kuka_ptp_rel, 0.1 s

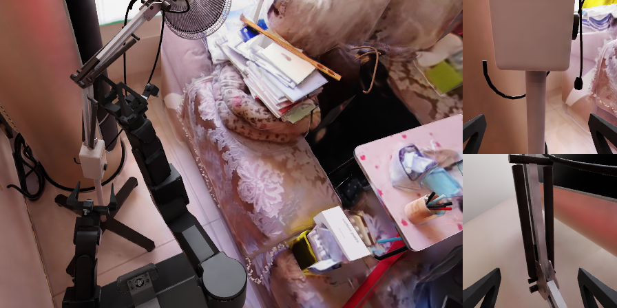R joints -65 -5 8 -90 -108 -1 7, 520 -70 945, 36 27 89, 80 40 -44, 75. L joints 13 0 -20 119 3 -2 -36, 457 42 529, 92 -38 9, -38 -92 -6, 99. Camera -13 2 1596, 35 -36 -86, -40 -89 21

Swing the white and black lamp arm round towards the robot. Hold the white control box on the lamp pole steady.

R: PTP_REL {A1 0.01, A2 0.05, A3 0.05, A4 0.00, A5 -0.07, A6 0.04, A7 -0.05}
R: GRIP(75.7)
